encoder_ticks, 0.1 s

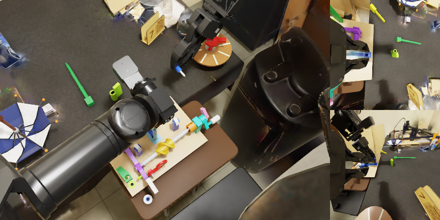R joints 72 -154 -30 -68 -157 47 27, 471 -93 154, -6 70 -71, 1 -71 -71, 13. L joints -70 35 -100 -105 131 3 70, 432 54 60, 35 -1 -94, 2 -100 2, 21. Camera 134 182 787, 35 -24 -91, -58 -82 0
2863,292,1706,1280,265,2588,2354,13,1246,2443,908,848,3539,2084,2839,21

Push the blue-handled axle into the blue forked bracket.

2863,292,1706,1280,265,2588,2354,0,1241,2453,913,822,3543,2080,2857,22
